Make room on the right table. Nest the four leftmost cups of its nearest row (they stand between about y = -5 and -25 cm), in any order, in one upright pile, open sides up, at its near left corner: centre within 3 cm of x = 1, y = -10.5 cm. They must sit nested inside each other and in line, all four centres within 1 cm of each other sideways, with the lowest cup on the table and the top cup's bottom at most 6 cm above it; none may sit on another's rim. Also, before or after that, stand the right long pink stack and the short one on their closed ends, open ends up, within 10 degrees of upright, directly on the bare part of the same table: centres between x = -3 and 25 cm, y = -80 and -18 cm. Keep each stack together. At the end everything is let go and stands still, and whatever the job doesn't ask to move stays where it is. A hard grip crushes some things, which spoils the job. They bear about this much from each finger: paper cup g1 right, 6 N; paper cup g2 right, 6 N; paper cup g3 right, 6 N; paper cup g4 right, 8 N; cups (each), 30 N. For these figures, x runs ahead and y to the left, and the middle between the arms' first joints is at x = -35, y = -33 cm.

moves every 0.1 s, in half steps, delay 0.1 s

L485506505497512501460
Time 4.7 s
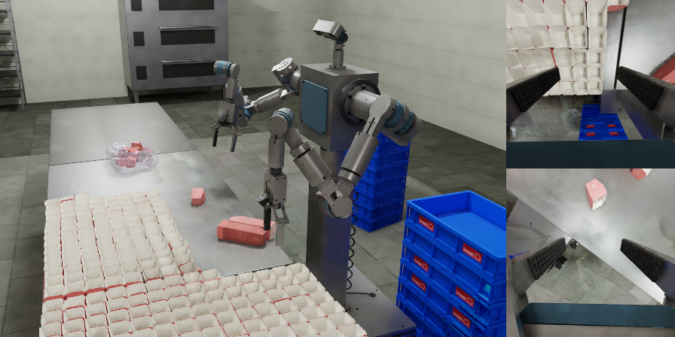C520 R469676795484598489417492555092e491651847 L517683596498600500467500594092e566652595

L470514513493522502460
L441530523486544503460
L414540533482564504461e491476478
L402546537477574505478e481470481
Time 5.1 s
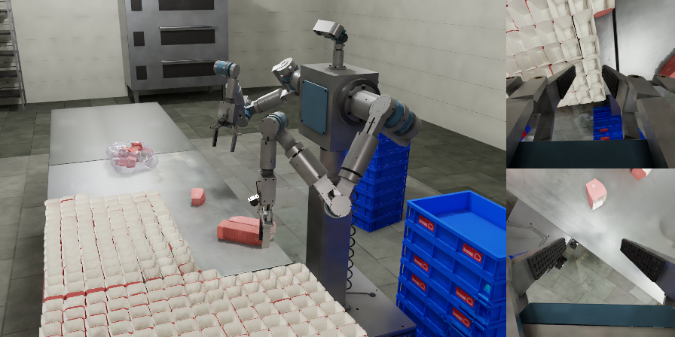C520 R469676795484598489417492555092e491651847 L508687600496600493492506599040e564651594

L395548539475578506490
L391550542476578506500
L391548542476578506500
L396546541479568505500
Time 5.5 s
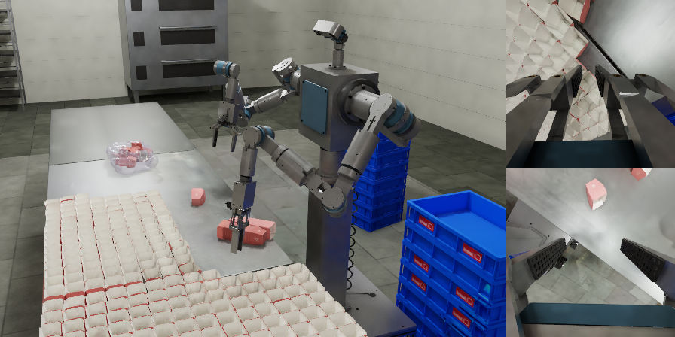C520 R469676795484598489417492555092e491651847 L486697608484597481547524585023e559645592

L398542540483556505500
L415530535490534503500
L429522532495518502500e469506551
L451514525497508501500e479514548
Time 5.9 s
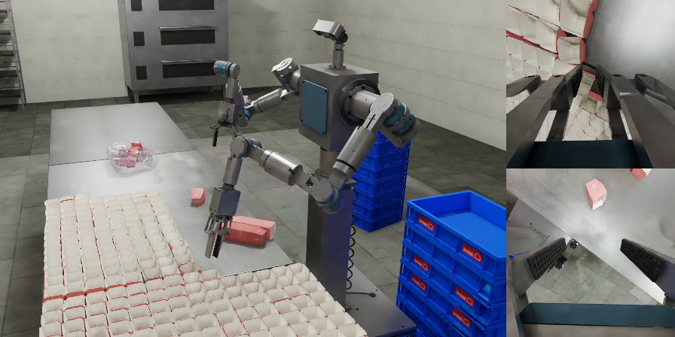C520 R469676795484598489417492555092e491651847 L466705614475594478572533561023e553641596

L470510519
L486504510
L496500505
hold
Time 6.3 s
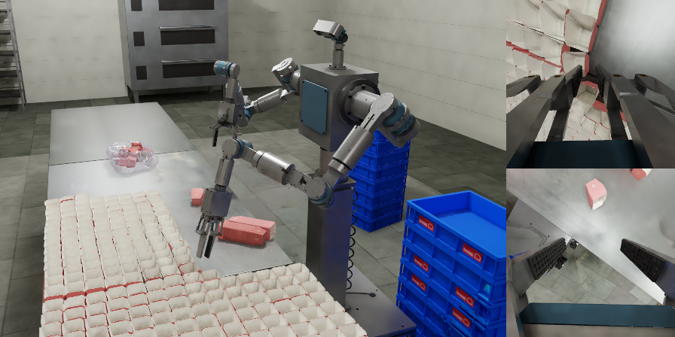C520 R469676795484598489417492555092e491651847 L461707617475594478573533560023e550642602

hold
L499500504
L499500504
hold
L493510495506504494500
L485520488511506487500
L478532486514504484500
L476544485515504482500
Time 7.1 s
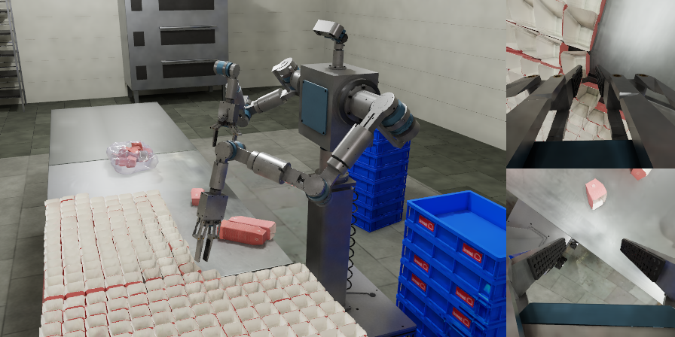C520 R469676795484598489417492555092e491651847 L460709615479596482576528559023e548640602

L484538492508502490500
L492526499
L498514499500500500483
L500504500500500500483
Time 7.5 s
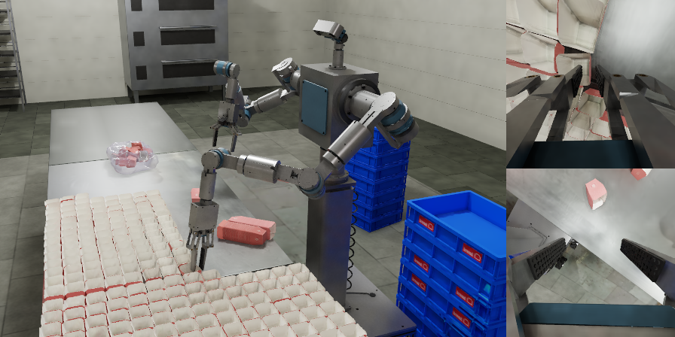C520 R469676795484598489417492555092e491651847 L456717613486598489579518559019e544636605

L499500502500500500490
hold
hold
hold
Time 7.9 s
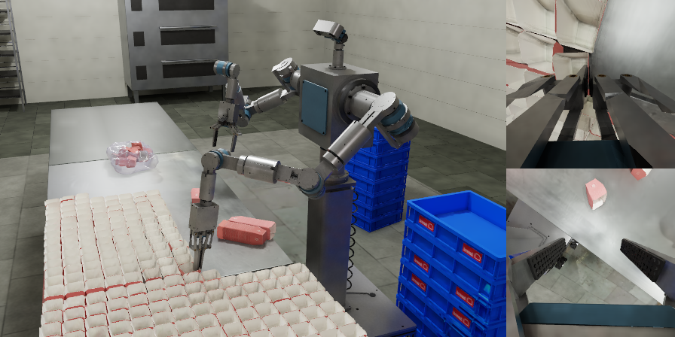C520 R469676795484598489417492555092e491651847 L456717613486598489579518559002e544636605

L502480501
L504458501
L527430514503500499500
L550410526
L566442536504500495500
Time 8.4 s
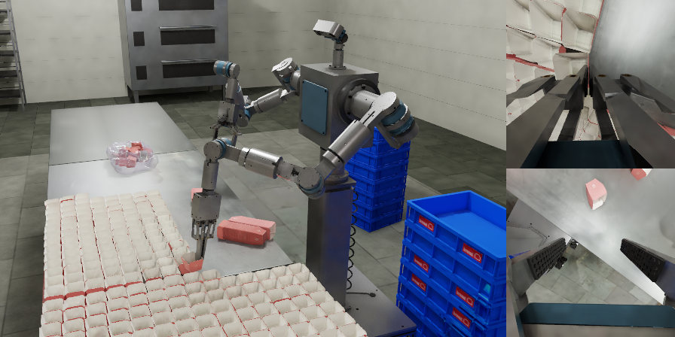C520 R469676795484598489417492555092e491651847 L460706616486599490579517559002e544635604

L572480543505500493500
L556498533
L536500519
L516500508
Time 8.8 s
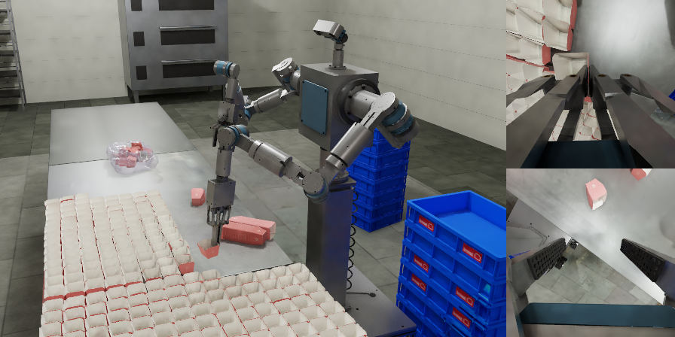C520 R469676795484598489417492555092e491651847 L472701624489599492579513560002e547638601

L506500502
hold
hold
L517502511501494498500
L535504521501488498500
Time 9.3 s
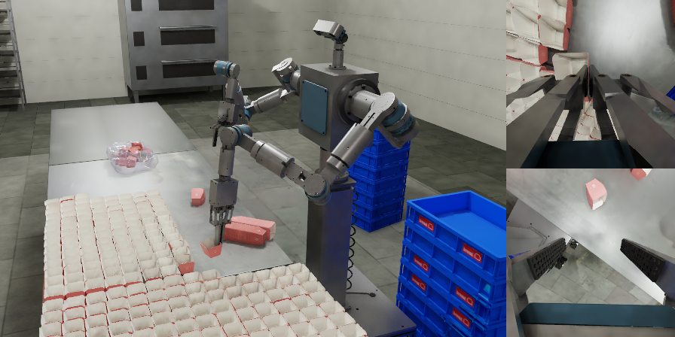C520 R469676795484598489417492555092e491651847 L474701625490599492579513560002e549640602

L567510543500478500500
L597512560500470500500
L613516570501468498500
L614516573501464498500
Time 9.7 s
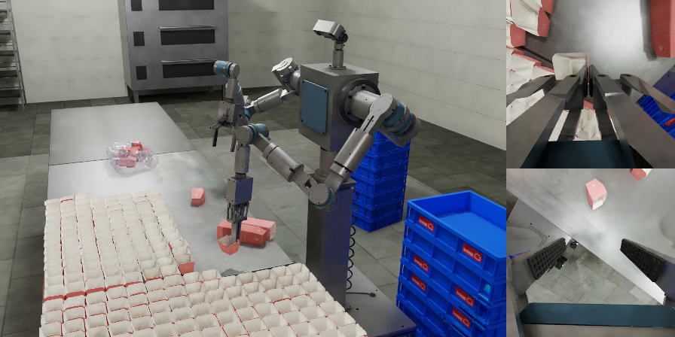C520 R469676795484598489417492555092e491651847 L487702632491599490568513572002e553647604

L612520572500466500500
L609524569500468500500
L582544549501478498500e556564558
L554562532501490498500e560554541
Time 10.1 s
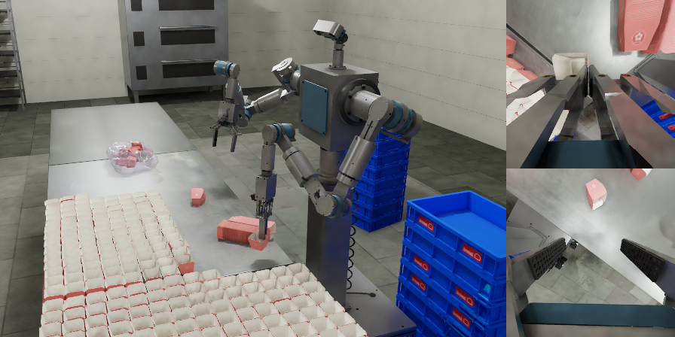C520 R469676795484598489417492555092e491651847 L510706647494599488546513588002e561661615

L530554517
L512536507
L504518499500500500522
L503506499500500500522e509508512
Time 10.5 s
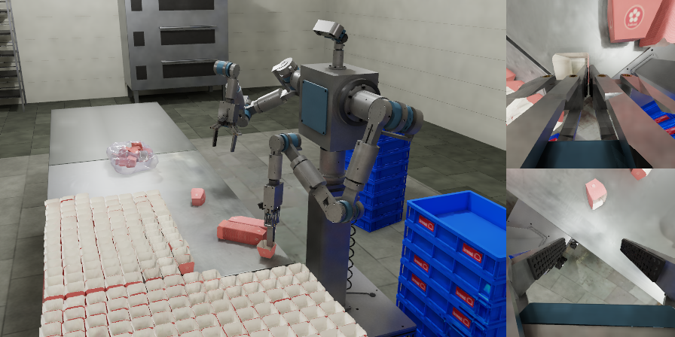C520 R469676795484598489417492555092e491651847 L518716651495599488542513590005e570669620

L500500500500500500516e505506515
hold
hold
hold
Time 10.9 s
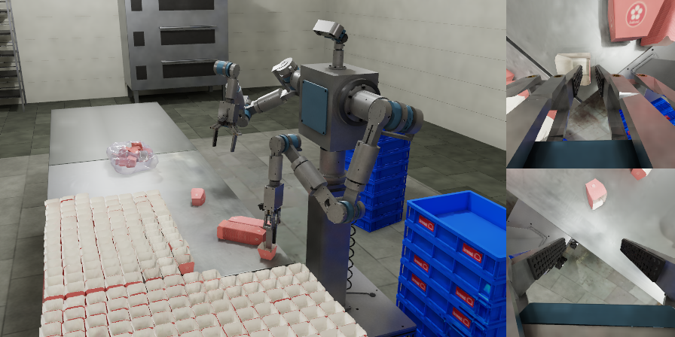C520 R469676795484598489417492555092e491651847 L518717651495599488542513590022e570670621

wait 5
L500484500
L500466500
L464460487497512503500
L430460475494526506500e457470491
L403472463492534510500e458464474
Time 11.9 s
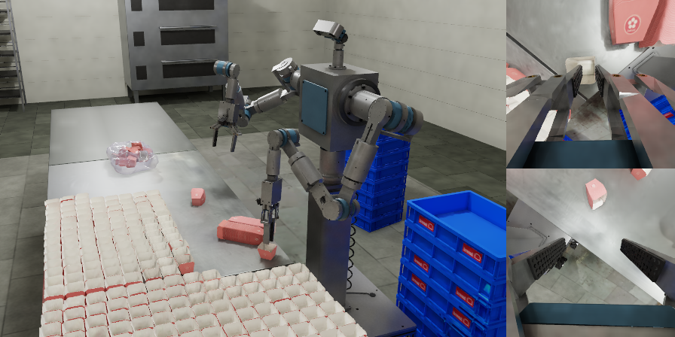C520 R469676795484598489417492555092e491651847 L516712650495599487546514588023e567668622

L389488460492538510500
L385492454490540509500
L383492454491542512500
L380492455491542512500e477462464
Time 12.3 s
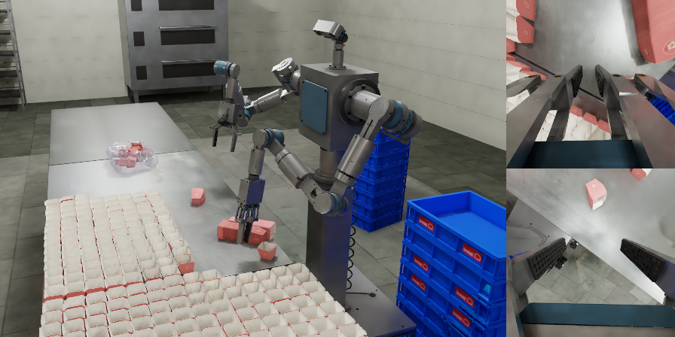C520 R469676795484598489417492555092e491651847 L493708642484598485568522570023e559659614

L383492454490542509500e477464475
L388498458493534508500
L393502460495528509500
L412506466496518505500
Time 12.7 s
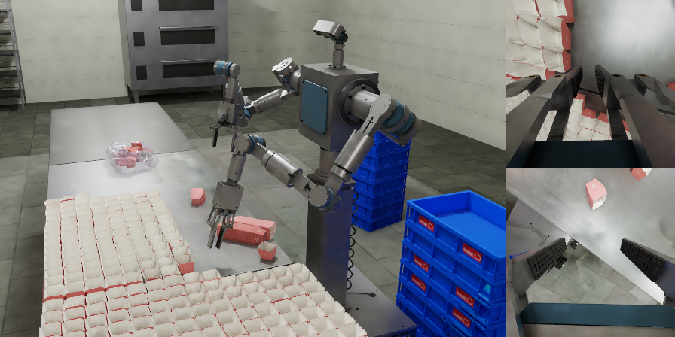C520 R469676795484598489417492555092e491651847 L466707632472595486585532542023e553650607

L429508472499508502500
L453506483
L469504491e488496515
L486502497e495502513
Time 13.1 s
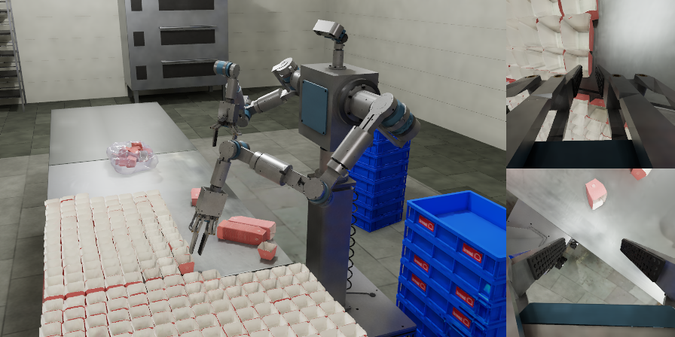C520 R469676795484598489417492555092e491651847 L453709626469594487587533536023e549644607

hold
hold
hold
L499506502503500492500
L499510502505500485500
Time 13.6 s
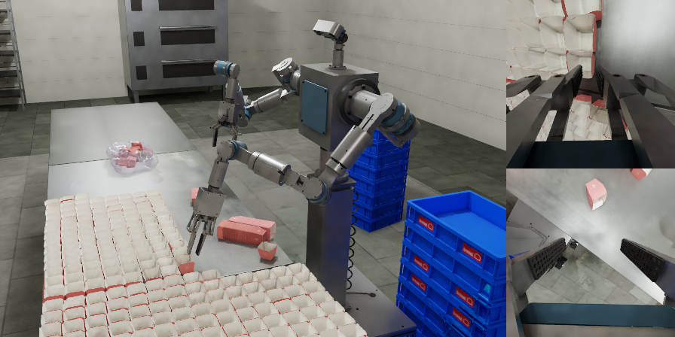C520 R469676795484598489417492555092e491651847 L452709626469594487587534536023e548644608

L497518503507500481500
L494530504510502478500
L492530504507500488500
L492522504
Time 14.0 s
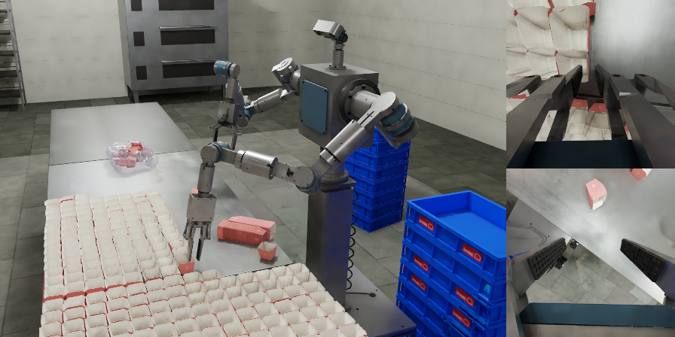C520 R469676795484598489417492555092e491651847 L451715626483598492591518537023e541637613

L497512501500500500483
L500504500500500500483
L500500500500500500490
hold
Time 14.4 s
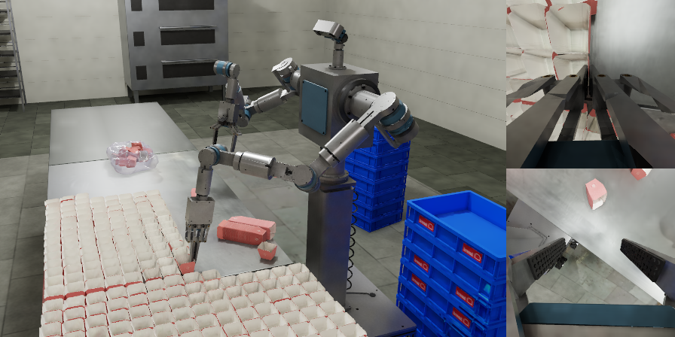C520 R469676795484598489417492555092e491651847 L451717627484598493591517538001e540636614

hold
hold
L502478501
L504458501
L528430510
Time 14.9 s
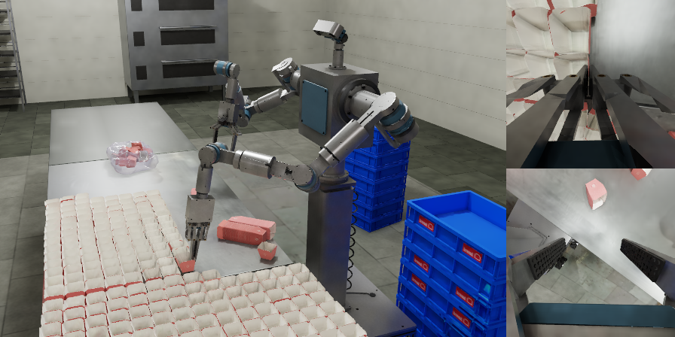C520 R469676795484598489417492555092e491651847 L451714627484598493591518537001e541636614

L553410519501500498500
L570444523501502496500
L580482527502500494500
L565500519
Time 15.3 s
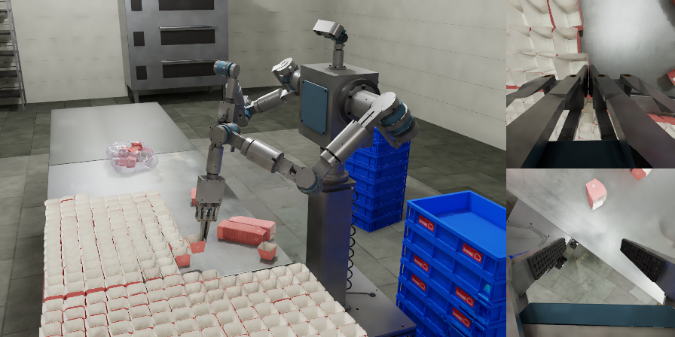C520 R469676795484598489417492555092e491651847 L462701632485599494591516537001e543637610

L540500512e513512488
L517500506e506502489
L504500501
hold
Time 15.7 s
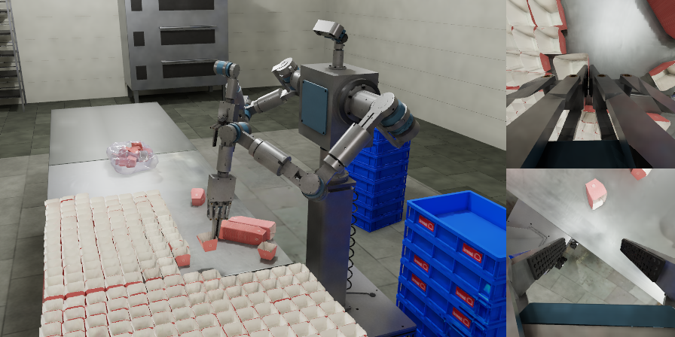C520 R469676795484598489417492555092e491651847 L470701634487599494592515537001e546641608

hold
L517500506501492498500
L532500512501482498500
L564500523500462500500
L590500534500446500500
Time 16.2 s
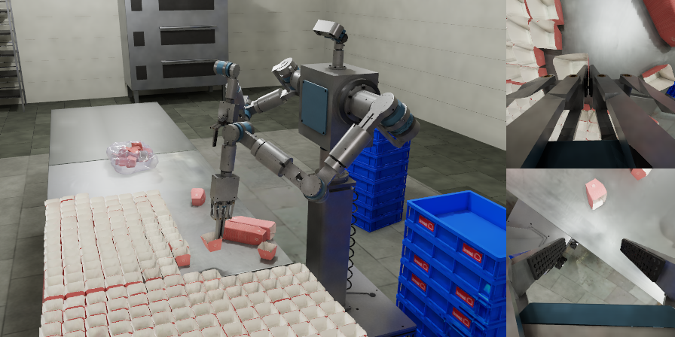C520 R469676795484598489417492555092e491651847 L475700635488599493586514549001e547644610

L608504541500440500500
L614502543500438500500
L615502546501452498500
L615504548501468498500
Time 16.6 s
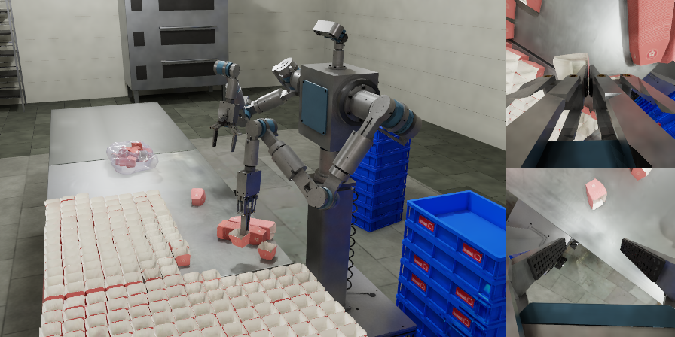C520 R469676795484598489417492555092e491651847 L497700644492599488557515581001e555657619

L598514540500484500500
L582526532
L547540517e539526493
L515552505e532518482
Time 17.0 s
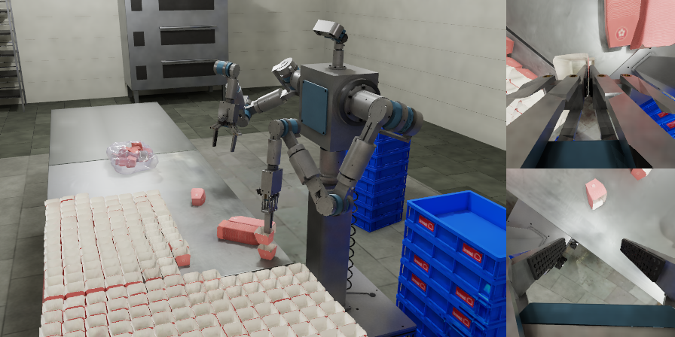C520 R469676795484598489417492555092e491651847 L516704652493599487548514587001e563666626

L503542499
L503530499
L500516500500500500522
L500506500500500500522
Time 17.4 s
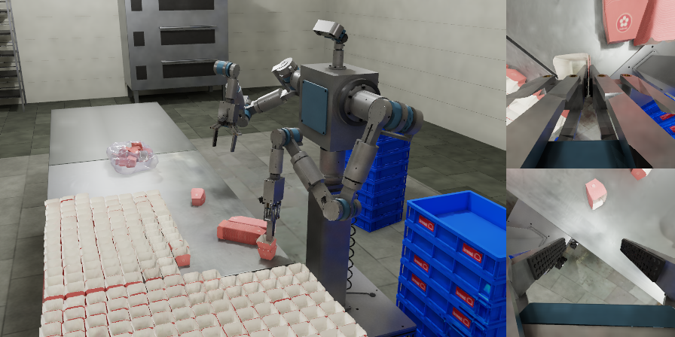C520 R469676795484598489417492555092e491651847 L517711652493599487548514587005e568669623

L500500500500500500515
hold
hold
hold
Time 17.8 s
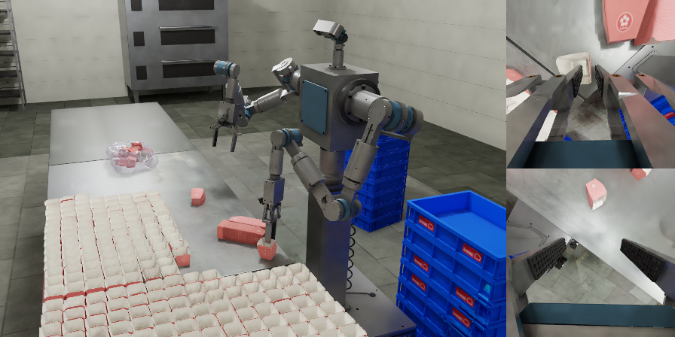C520 R469676795484598489417492555092e491651847 L517712652493599487548514587022e568669623

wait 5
L500484500
L500466500
L464462493497512503500
L426466486496524505500
L396482482493532508500
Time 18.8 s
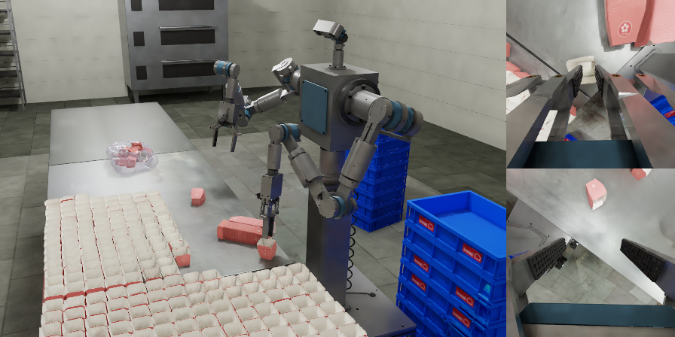C520 R469676795484598489417492555092e491651847 L512706651492599486553516583022e563665623

L380496480492536510500e459460477
L377502477492536510500e464462481
L377502477492534510500
L377502477492536510500
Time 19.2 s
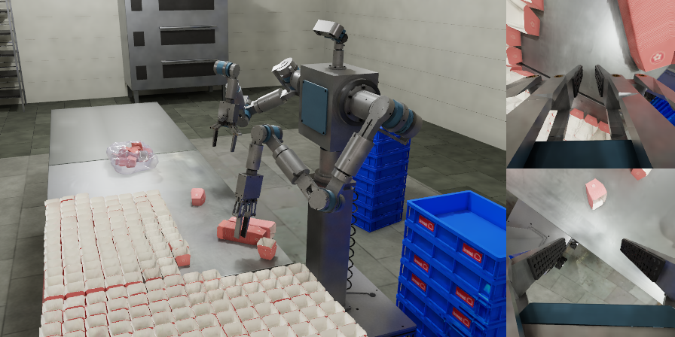C520 R469676795484598489417492555092e491651847 L487705647481597485573524564022e555657618

L377502477492536510500
L382504479493530508500e471468502
L386506480495526507500e471470515
L407510488498516506500
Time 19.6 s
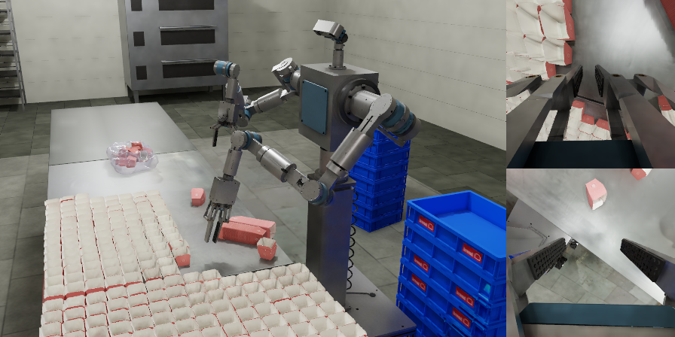C520 R469676795484598489417492555092e491651847 L462707642472595485585532542022e548648615

L424512487499506504500
L450510492
L468504495
L486502497
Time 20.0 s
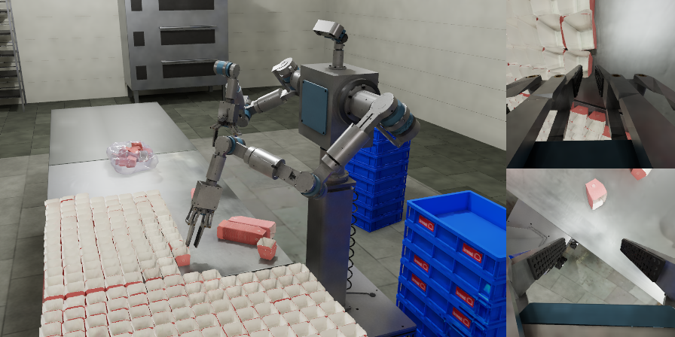C520 R469676795484598489417492555092e491651847 L448709639469594486586534537022e543643617

L496500501
hold
hold
L500504500503504492500
L500508500505508485500
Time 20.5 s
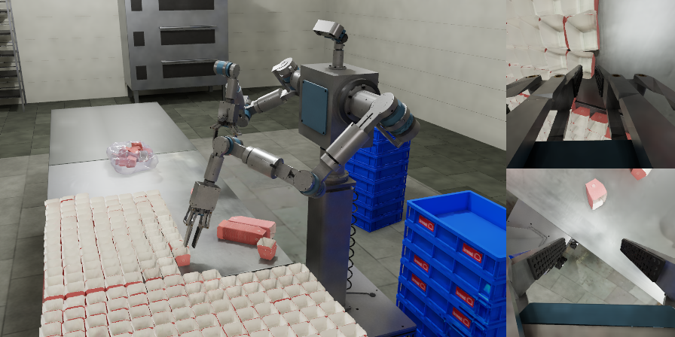C520 R469676795484598489417492555092e491651847 L447709639469594486586534537022e543642618

L496520499507508479500
L494532498510508478500
L493528502507504488500
L493524502
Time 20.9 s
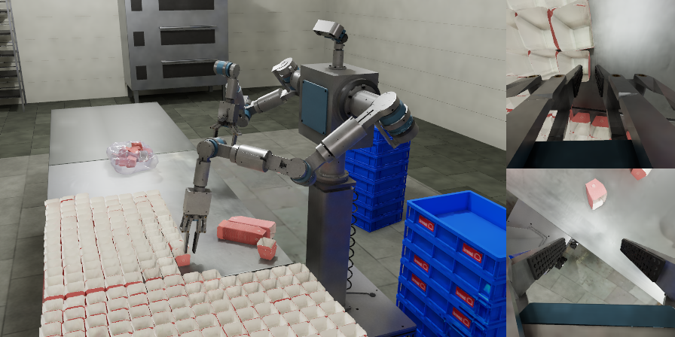C520 R469676795484598489417492555092e491651847 L447715638483598493593519533022e537633622

L497514501500500500484e498494495
L500504500500500500484e499494491
L500500500500500500490
hold
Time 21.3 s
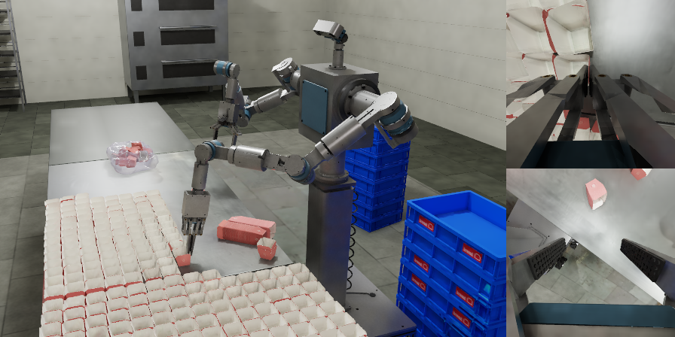C520 R469676795484598489417492555092e491651847 L446717639484598494593517533002e535631622

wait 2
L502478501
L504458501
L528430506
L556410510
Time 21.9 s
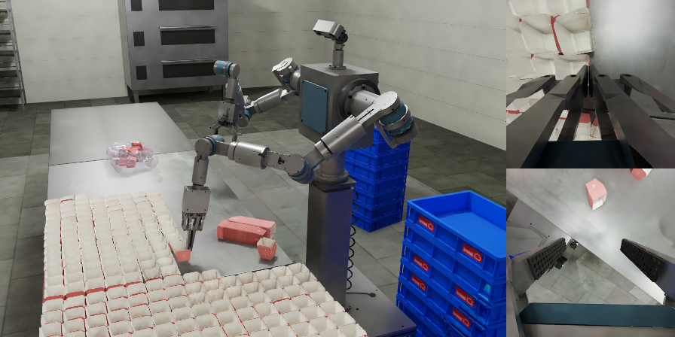C520 R469676795484598489417492555092e491651847 L447711640483598494593518533001e536631621

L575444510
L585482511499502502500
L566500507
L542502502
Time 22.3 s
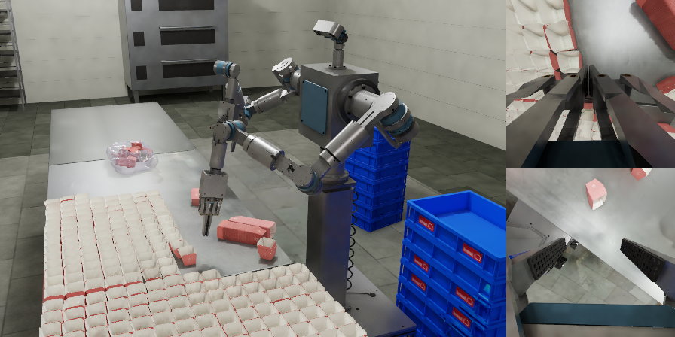C520 R469676795484598489417492555092e491651847 L462701643483598494593518532001e541637613

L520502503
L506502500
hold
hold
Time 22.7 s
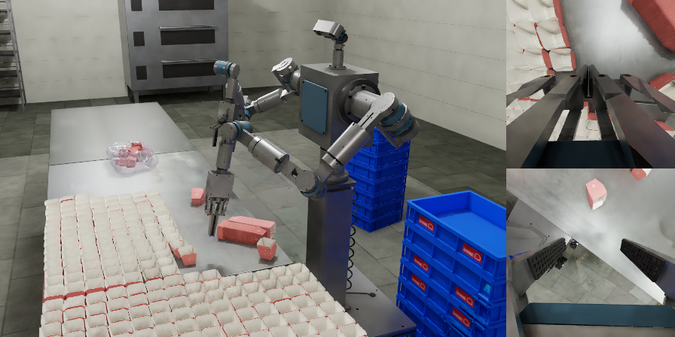C520 R469676795484598489417492555092e491651847 L466701643482598494593519532001e544640612

L485510501498498506522
L470520500497496509522
L455532501495496515516
L444538501493494519500
